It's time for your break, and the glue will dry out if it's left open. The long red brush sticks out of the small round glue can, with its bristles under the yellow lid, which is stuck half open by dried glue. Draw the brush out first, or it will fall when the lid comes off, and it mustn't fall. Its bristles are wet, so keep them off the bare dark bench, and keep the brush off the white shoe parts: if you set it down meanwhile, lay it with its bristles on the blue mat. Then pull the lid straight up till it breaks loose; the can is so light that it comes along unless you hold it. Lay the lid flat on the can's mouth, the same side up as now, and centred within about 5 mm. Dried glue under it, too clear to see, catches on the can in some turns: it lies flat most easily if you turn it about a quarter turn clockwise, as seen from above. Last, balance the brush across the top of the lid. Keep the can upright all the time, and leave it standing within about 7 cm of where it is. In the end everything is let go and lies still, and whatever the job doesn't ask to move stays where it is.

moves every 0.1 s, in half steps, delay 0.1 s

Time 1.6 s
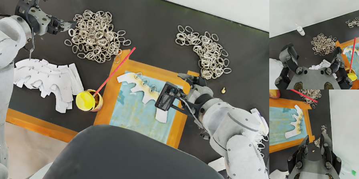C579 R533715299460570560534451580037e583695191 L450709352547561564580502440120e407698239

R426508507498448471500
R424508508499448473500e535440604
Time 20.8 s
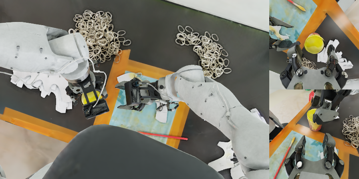C579 R487746290409541490489501599055e573663247 L468741289512594467407500464087e400632299

R548490445502512457478 L498488505e520458508
R553492435502512451490 L492472513
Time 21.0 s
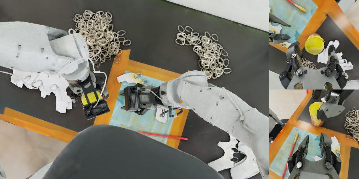C579 R492746286416554495494501600033e581656245 L468741289513594467407500464090e401630300

R559504426500512447500 L481446519497492497500
R557512427498512446500 L467426527494484494500
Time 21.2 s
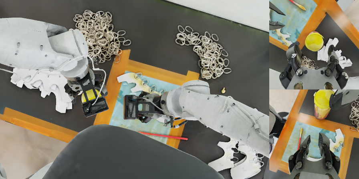C579 R499747279431572501502501600027e588647242 L467736291513593466407500463090e398626298

R553524428497512448500 L438434535486466486500e408460439
R549528434497510455500e507486495 L418450531479452478500e392480415
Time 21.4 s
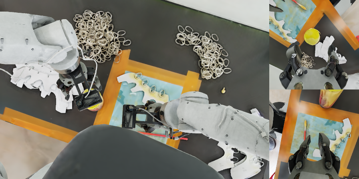C579 R505749272447585503507501600027e590642242 L461728294521591463411502454090e390623293

R540526446496508463500e502502499 L400462535477444476500
R529522456496508472500 L404462534476442474500
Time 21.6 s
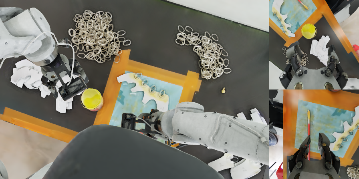C579 R510752268457590504510500599027e590641242 L454725296531587461419504442090e382623286

R517514471498504482500 L410464534477446476500
R508510476498500488500 L414464533479448476500
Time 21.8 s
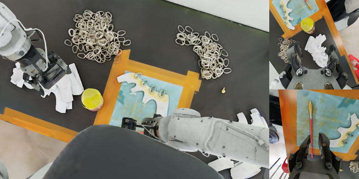C579 R513754264467594504513500599027e590641242 L441720300549578462435503424090e370627273

R504506488498500494500 L430470529483456481500
R499502492 L445476524486464484500
